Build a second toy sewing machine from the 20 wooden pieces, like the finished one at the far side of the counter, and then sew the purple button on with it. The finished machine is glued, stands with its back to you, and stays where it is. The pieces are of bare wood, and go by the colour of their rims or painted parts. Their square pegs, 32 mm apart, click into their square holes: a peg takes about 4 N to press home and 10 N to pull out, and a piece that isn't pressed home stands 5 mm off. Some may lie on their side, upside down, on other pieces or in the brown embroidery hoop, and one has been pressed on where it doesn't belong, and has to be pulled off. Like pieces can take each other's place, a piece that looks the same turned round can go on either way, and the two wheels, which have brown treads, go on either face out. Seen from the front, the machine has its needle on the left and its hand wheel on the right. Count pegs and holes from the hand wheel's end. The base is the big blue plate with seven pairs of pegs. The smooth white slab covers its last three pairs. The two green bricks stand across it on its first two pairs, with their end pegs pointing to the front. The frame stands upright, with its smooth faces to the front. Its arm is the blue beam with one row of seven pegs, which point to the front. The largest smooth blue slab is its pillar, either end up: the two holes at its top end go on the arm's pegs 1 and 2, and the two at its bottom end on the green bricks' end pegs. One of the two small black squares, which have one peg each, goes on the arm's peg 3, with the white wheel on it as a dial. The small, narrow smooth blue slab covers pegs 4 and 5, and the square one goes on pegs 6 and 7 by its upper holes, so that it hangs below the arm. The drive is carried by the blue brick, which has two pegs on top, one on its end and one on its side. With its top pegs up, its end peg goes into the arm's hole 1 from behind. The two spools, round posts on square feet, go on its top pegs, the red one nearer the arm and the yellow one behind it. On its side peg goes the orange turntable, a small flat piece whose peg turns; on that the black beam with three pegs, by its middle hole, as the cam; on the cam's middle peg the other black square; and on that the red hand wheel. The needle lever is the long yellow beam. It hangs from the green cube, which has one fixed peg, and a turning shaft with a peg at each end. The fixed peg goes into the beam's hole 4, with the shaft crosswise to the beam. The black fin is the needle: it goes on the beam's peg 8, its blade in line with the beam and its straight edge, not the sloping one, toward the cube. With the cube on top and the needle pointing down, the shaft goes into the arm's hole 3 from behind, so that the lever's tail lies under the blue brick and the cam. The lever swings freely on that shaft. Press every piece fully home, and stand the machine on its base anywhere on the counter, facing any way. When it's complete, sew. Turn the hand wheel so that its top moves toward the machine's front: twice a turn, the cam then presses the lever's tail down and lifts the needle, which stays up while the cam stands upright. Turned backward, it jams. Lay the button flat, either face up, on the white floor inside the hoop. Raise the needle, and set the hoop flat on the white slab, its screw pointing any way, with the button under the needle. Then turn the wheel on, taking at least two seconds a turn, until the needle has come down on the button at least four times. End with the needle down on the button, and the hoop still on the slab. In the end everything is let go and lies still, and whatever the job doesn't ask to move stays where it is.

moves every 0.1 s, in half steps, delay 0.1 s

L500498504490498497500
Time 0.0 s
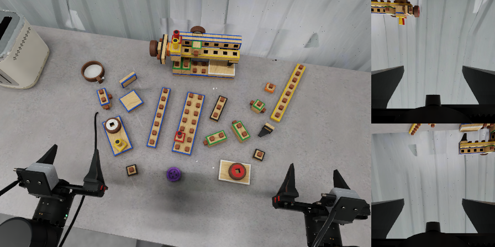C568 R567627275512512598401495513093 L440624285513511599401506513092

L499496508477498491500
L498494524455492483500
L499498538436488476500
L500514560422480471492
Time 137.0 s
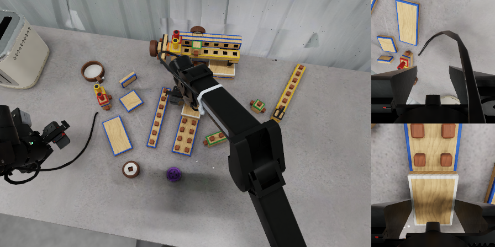C568 R506685340507597524403501524063 L418647294505591541420528447050

hold
hold
hold
hold
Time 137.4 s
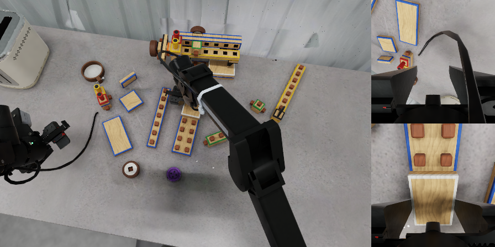C568 R506685340507597524403501524063 L418647294505591541420528447050

hold
hold
hold
R500500500500500500519
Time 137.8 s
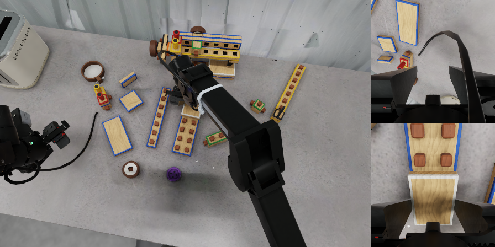C568 R506685340507597523403501524063 L418647294505591541420528447050

R500500500500500500519
R498486498500500500517
R497476492
R503444480498494500500
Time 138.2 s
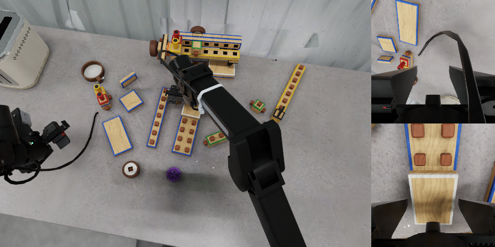C568 R506684340507597523403502524081 L418647294505591541420528447050

R506416470496488498500
R530422440484464497508
R550444408474442496508
R563484388468430498508
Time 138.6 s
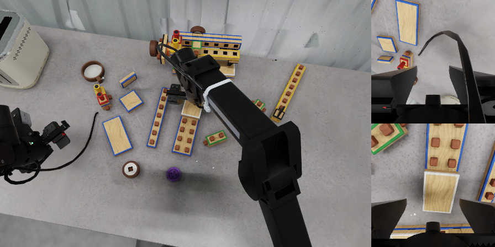C568 R509671332506598519401504510086 L418647294505591541420528447050

R565508389470430500500
R546528409478442505500
R529538428484454507500
R509536461495472508500
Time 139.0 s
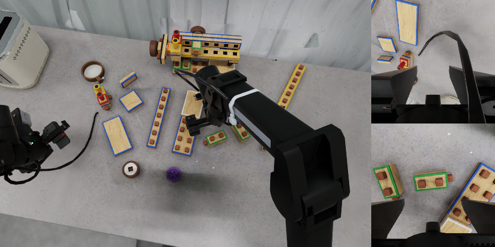C568 R522673312504600501404504472091 L418647294505591541420528447050

R501528484498486506500
R496512500502496506500
R494502500
R496500496
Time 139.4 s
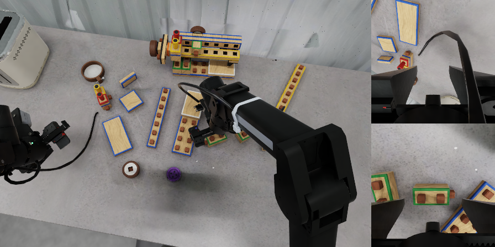C568 R523678309502600501407502464091 L418647294505591541420528447050

R496500496
R496498496
R496498498
R496498498
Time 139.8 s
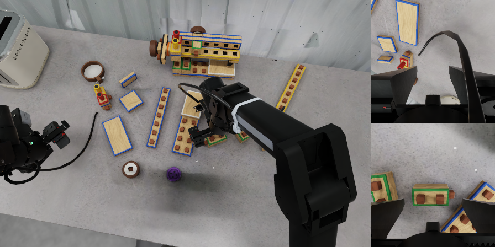C568 R523678309502600500407502464091 L418647294505591541420528447050

hold
hold
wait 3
R502512500
R502526500
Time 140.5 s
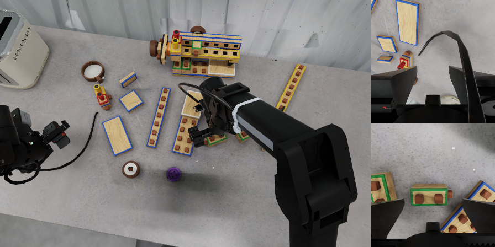C568 R522678308501600500407501464091 L418647294505591541420528447050

R502538500
R502546500
R502538500
R500528500
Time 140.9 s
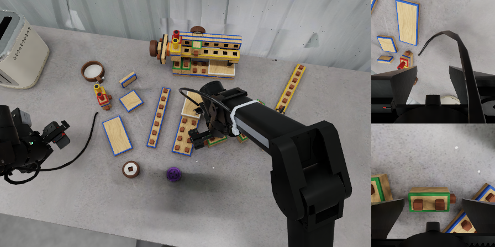C568 R522684309500600501407501464091 L418647294505591541420528447050

R500516500498498500460
R500510498498498500460
R500506496498500498460
R500506498498500498460
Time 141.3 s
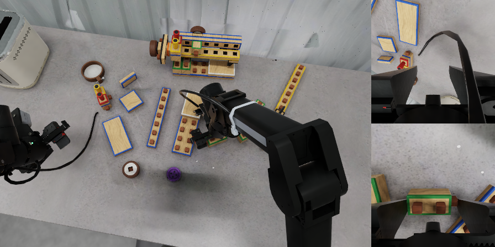C568 R522686309500600501407500464074 L418647294505591541420528447050

R502506498498500498460
R502506498498500498460
R502506498
R502504498
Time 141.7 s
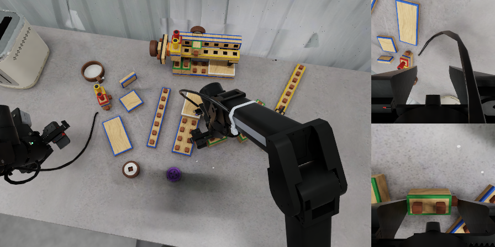C568 R522686309500600500407500464074 L418647294505591541420528447050

R502504498
R502504498
R502504498
R502504498
R502504498
hold
R500482500
R500462502
R470428506500520500490
R439398512504540502490
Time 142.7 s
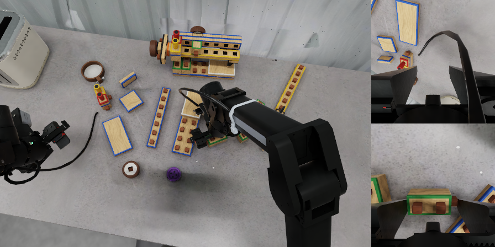C568 R522683309501600498406501465074 L418647294505591541420528447050

R398412509504566502490
R382440498500584502490
R401494485496580502490
R427530481496568500490
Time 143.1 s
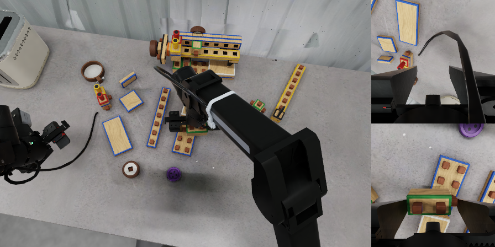C568 R503671311499600502400499501074 L418647294505591541420528447050

R465538490498540500490
R488530501502520500490
R498510506504508500490
R500500506
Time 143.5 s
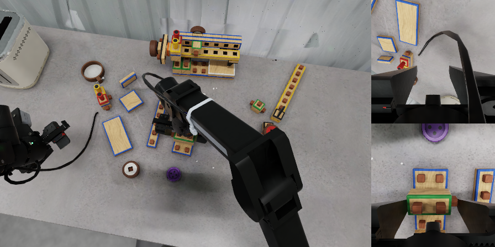C568 R496678308500600499403501523074 L418647294505591541420528447050

R502494504
R502492504
R502492504
R500494504
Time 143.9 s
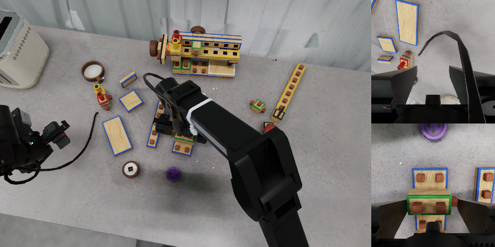C568 R497678309501600499403501524074 L418647294505591541420528447050

R500494502
R500494502
R498496500
R498496500
hold
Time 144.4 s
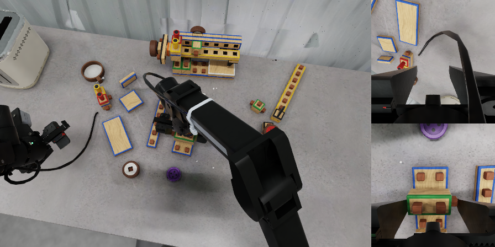C568 R497678309501600500403501525074 L418647294505591541420528447050

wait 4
R500502498
R500504496502498500490
R500506496
R498506500
R498504502
